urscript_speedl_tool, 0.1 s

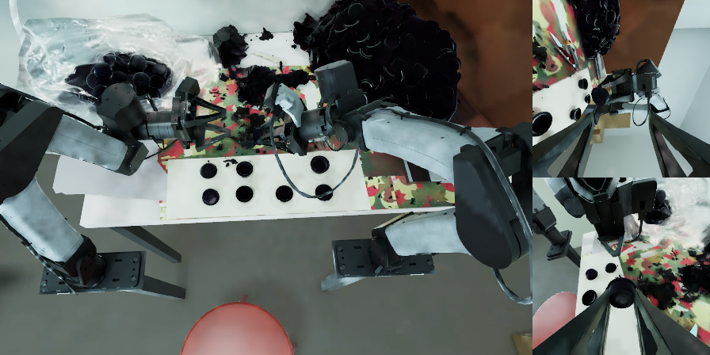R -4 590 353, -86 50 10, 18 12 98, 33. L -92 556 358, 100 0 4, 0 -100 0, 73. Camera 719, 0 92 39, 100 0 0

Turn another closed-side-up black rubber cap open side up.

speedl(in_tool([0.006, -0.001, 0.017, 0.12, 0.49, -0.07]), a=5) # right
rq_move(179) # right
speedl(in_tool([0.009, -0.025, 0.058, 0.01, 0.05, -0.09]), a=5) # left
rq_move(62) # left
